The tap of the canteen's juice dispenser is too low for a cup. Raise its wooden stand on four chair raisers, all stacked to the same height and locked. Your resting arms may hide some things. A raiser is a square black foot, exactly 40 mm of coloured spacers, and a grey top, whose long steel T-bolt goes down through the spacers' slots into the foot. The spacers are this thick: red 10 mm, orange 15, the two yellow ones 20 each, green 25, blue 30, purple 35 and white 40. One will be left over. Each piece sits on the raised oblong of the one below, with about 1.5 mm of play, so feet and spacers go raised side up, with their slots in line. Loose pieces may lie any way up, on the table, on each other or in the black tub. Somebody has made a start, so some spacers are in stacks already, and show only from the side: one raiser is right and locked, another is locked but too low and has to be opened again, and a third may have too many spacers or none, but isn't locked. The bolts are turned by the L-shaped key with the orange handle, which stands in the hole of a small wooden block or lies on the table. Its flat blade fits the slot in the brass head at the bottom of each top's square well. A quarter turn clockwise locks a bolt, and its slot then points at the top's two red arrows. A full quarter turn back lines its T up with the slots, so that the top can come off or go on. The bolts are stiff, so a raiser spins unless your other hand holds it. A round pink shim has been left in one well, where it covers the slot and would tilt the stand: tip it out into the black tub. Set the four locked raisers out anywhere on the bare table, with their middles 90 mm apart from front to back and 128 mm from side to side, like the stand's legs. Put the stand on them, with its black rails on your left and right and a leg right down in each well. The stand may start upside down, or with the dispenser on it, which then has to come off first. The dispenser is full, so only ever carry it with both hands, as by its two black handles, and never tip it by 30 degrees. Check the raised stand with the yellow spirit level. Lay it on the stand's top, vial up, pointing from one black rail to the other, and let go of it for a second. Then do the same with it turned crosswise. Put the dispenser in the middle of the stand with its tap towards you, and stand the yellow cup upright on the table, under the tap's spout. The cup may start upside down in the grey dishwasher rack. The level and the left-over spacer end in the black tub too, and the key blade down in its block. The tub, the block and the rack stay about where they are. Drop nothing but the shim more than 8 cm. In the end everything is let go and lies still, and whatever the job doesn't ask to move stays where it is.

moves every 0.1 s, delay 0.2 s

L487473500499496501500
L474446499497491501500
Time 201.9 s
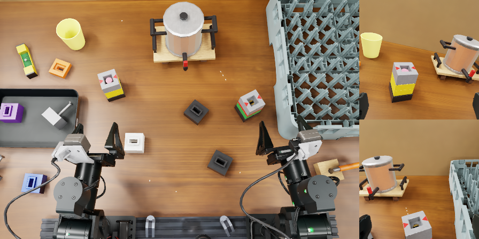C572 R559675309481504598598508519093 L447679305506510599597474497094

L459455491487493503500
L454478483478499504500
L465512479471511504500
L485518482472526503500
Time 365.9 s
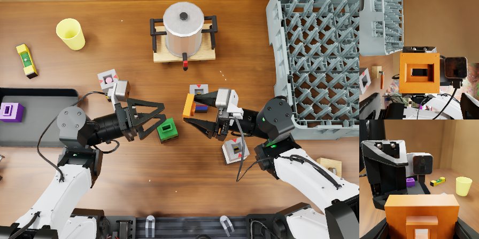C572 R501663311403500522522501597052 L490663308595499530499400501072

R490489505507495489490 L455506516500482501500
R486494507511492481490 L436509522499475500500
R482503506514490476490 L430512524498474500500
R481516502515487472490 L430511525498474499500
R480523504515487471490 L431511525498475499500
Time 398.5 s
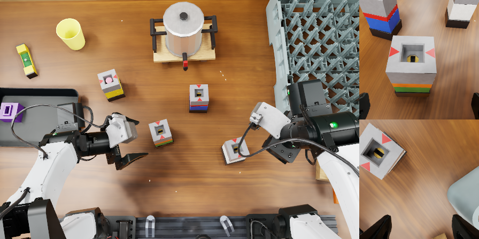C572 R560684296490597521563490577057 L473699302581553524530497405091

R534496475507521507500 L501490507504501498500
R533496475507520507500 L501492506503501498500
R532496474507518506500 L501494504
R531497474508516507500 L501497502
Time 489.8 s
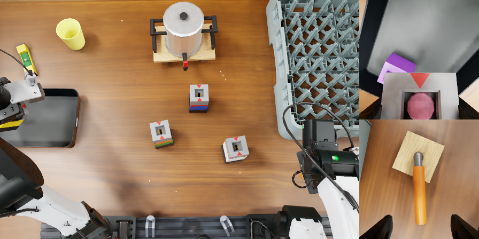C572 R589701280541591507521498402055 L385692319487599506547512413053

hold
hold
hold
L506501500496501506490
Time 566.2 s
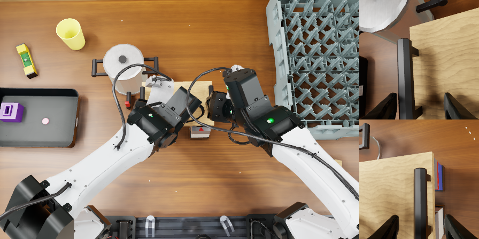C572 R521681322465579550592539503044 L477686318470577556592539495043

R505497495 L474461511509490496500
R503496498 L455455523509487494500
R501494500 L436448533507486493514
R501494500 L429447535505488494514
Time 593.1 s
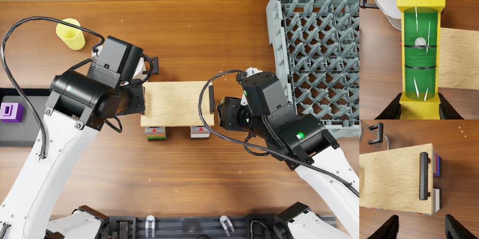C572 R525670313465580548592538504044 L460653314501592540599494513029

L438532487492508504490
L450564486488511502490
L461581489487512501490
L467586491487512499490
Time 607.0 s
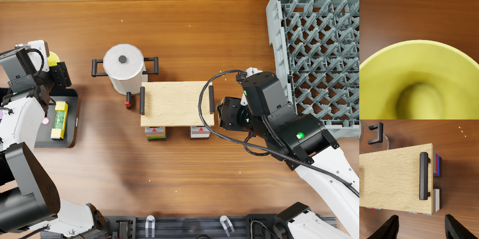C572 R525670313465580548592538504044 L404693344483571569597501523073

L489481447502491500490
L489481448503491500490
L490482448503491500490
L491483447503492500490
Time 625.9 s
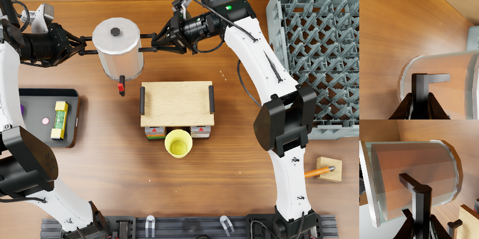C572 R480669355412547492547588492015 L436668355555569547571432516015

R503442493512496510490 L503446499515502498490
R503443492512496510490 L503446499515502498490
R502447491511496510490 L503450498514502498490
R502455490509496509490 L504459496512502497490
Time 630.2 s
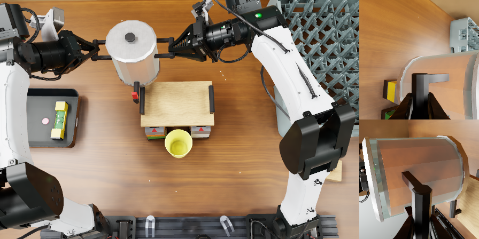C572 R495657341409542495542591497015 L451658343560561551569428506015

R539498468503500503490 L540495463502502502490
R537502468501500503490 L539500463500502502490
R536503468 L537501463500502503490
R529513473501499503490 L529510470500501503490
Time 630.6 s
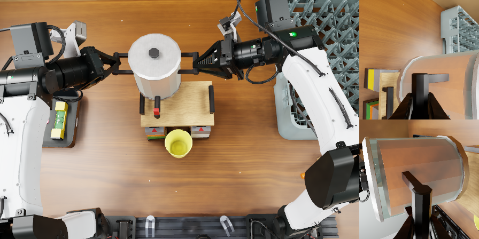C572 R509656330409542498542591498015 L465656333562560551569427503015

R522522478500498503490 L522520477500499503490
R511528490501497503490 L509525488499498503490
R503529497500497503490 L500527495499498504490
R498520503503497504490 L496515502502498504490
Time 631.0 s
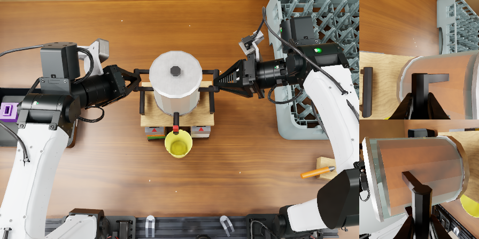C572 R519661322410543499543590496015 L475662326562561549568427503015

R496512506505497504490 L495505504504498504490
R496508504504497504490 L495501503503498504490
R497507502502497504490 L496501501502498504490
R497507500501497503490 L496502499500498503490
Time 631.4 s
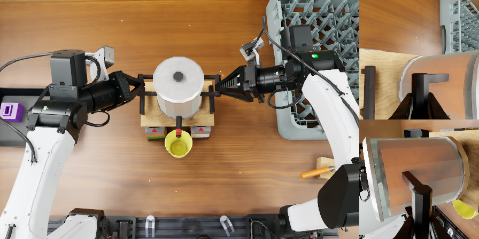C572 R519664323409542500542591499015 L475665327562560551569427501015

R497507500501497503490 L496502499500498503490
R497507501501497503490 L496502499500498503490
R497507500501497503490 L496502499500498503490
R497506500501497503490 L496501499500498503490
R497506501501497503490 L497501500500498503490
R497505501501497502490 L497501500
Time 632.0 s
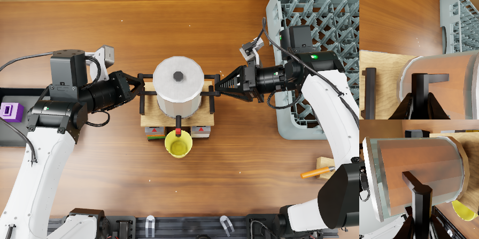C572 R519665323409541500541591499015 L475665326561560551570428501015

R498503500 L498501500
hold
hold
hold
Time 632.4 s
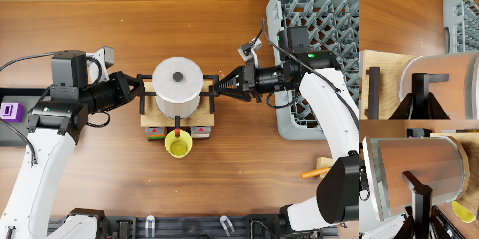C572 R518666323408539498539592500015 L474665326560561552571429502015

hold
hold
R500505497499500500490 L499507498
R500511495498500500490 L499513496499500499490
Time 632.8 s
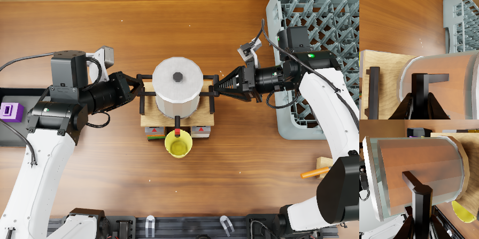C572 R518666323408539498539592501015 L474665326560561552571429502015

R499514494 L499517496
R498513495 L499515498500501500490
R498508498 L499509501
R498504499 L499505502
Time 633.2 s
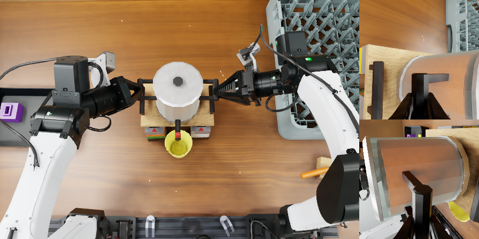C572 R518670322408540497540592500015 L474670325560562551571429503015

R498503500 L499503503
R498503500500500500490 L499504503
R498503500 L499503503
R498502500 L499503503502501500490
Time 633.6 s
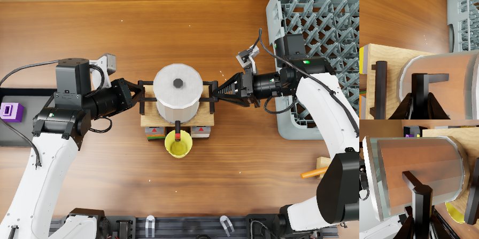C572 R518671322408539498539592501015 L474671325560562551571429502015

R498502500 L500503502
R498502500 L500502502
R498502499 L499502502
R498502499 L499502501
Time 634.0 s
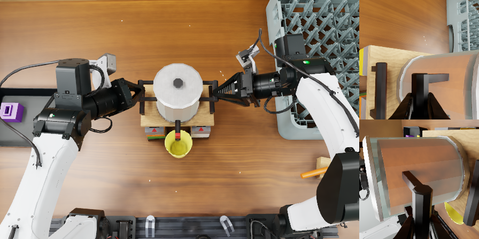C572 R518672322408540498539592502015 L474671325560561552571429502015

R498502499 L500502501
R498502499 L500502501
R498502499 L500502501
R499502498
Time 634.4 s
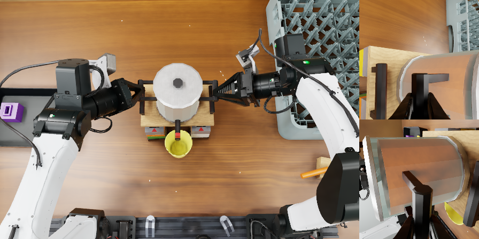C572 R518672323408539498539592502015 L474671325560561552571429501015

R499502498
R499502498
R499502499
R499502498
R499502498
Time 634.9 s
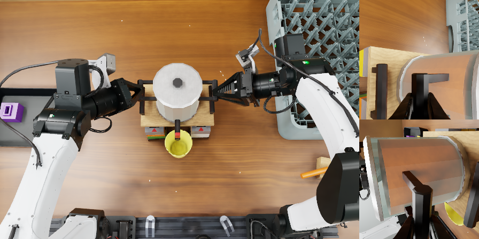C572 R518671323408539498539592502015 L474671325560561552570429501015

R499502499498500499529 L500501500500500500530
R499502499499500499529 L500501500500500500530
R502504500498501498522 L501502498499501500522
R512513507497506492500 L501504495497501500500
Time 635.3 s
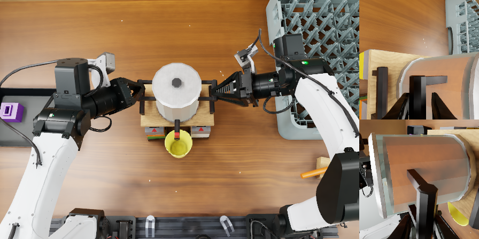C572 R515668320406532494532595505044 L474670327560559554570429500043

R512513507497506491500 L501504495497501500500
R511513507497506492500 L501503496
R523506512498507492500 L492489494501500500500
R535500517500507492500 L482476491503498500500
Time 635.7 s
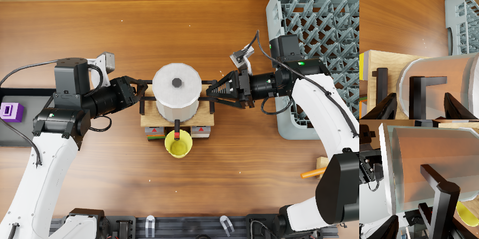C572 R516669320406532494532595503044 L474671326560561552570429502044

R540495516503505492500 L477467488506499501500
R537497515508501492500 L480462488508501501500
R527507506506498492500 L488474488506503501500
R520513501506496492500 L494486489503505501500
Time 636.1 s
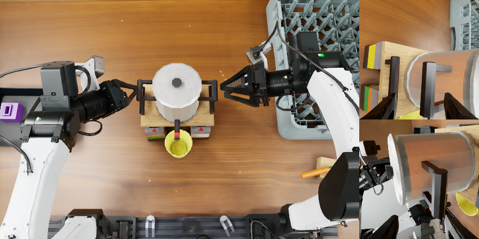C572 R525663322406533499533594496044 L467666321558562553570429506044

R512515501505496492500 L499492493503504501500
R510515504505497492500 L500490498505503501500
R508515506503498492500 L500490500505502500500
R508516506501499492500 L500490500505502500500
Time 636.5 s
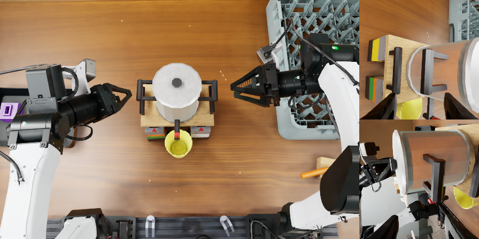C572 R528662321405533498533595501044 L466665318559563551570429506044

R507516506500499492500 L500490500504502501500
R507516506499499492500 L500491500504501501500
R507514504499499493500 L500492500504501501500
R505510502499499494500 L500495500
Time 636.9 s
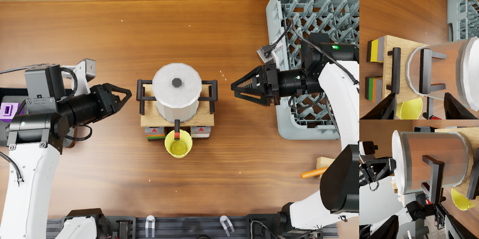C572 R529664322406535498535594502044 L465664318560561551570429503044

R503506501500500496500 L500497501
R501503500
hold
hold
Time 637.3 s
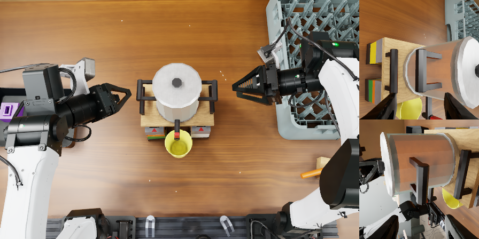C572 R530666322408539497539592502044 L466663318560561552571429501044

hold
hold
hold
hold
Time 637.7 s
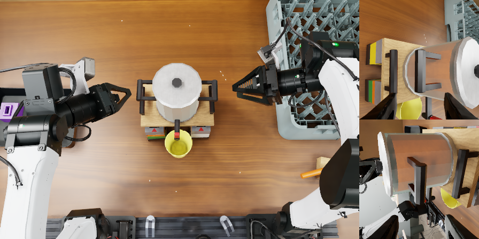C572 R530666322408540497539592502044 L466663318560561552571429501044

hold
hold
hold
hold
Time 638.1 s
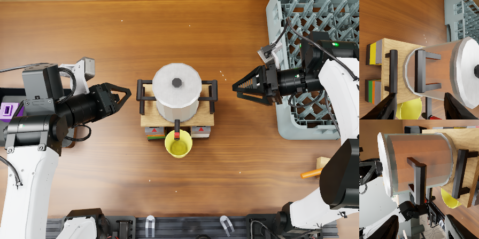C572 R530666322408540497540592501044 L466663318560561552571429501044

hold
hold
hold
hold
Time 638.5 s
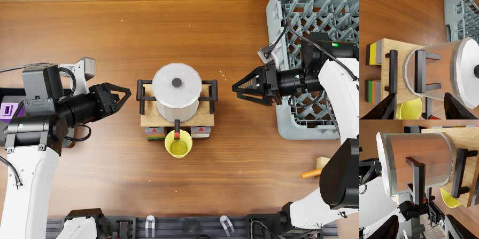C572 R530667322408540497540592501044 L466663318560561552571429501044

done
